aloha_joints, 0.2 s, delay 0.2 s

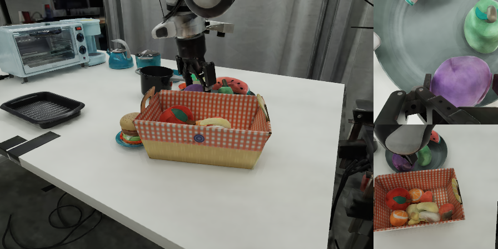R joints -7 38 0 -106 -15 139 -52, 608 -107 67, -10 -16 -98, -85 53 0, 80. Camera 374 513 316, 35 -81 -47, -92 -40 -1
[-0.123, 0.668, -0.001, -1.853, -0.265, 2.431, -0.914, 0.92]

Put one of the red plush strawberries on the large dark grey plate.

[-0.150, 0.522, 0.031, -1.894, -0.242, 2.336, -1.029, 0.91]
